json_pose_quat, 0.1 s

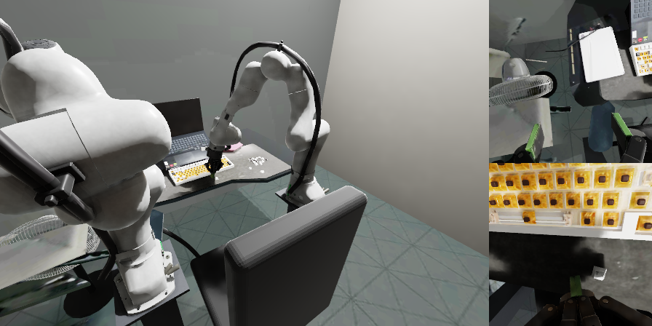R 383 -60 37, -3 26 -97, 13 -96 -26, 0. L 353 437 404, 49 -1 -87, -3 -100 -1, 87. Camera -575 334 689, 73 -47 -49, -54 -84 0
{"right": {"position": [0.383, -0.060, 0.037], "rotation": [0.130, -0.989, -0.067, 0.009], "gripper": 0.000}, "left": {"position": [0.353, 0.437, 0.404], "rotation": [0.001, 0.968, -0.014, 0.252], "gripper": 0.087}}

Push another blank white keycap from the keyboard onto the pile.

{"right": {"position": [0.384, -0.059, 0.031]}}
